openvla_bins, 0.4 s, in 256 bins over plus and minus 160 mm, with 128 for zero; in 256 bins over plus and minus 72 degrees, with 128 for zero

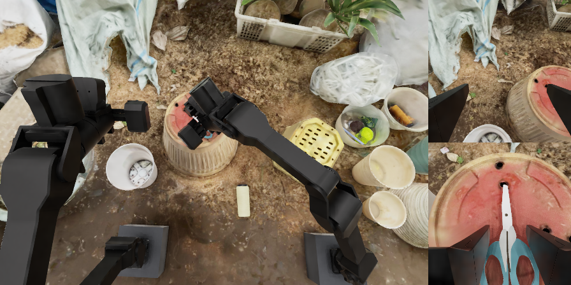R -42 -69 651, -41 -11 91, 70 -68 23, 39. L -226 -91 492, 2 -53 85, 100 4 0, 86. Camera 824, 0 -32 -95

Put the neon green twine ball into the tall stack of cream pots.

138 124 106 128 128 129 118 128 128 128 128 128 128 255
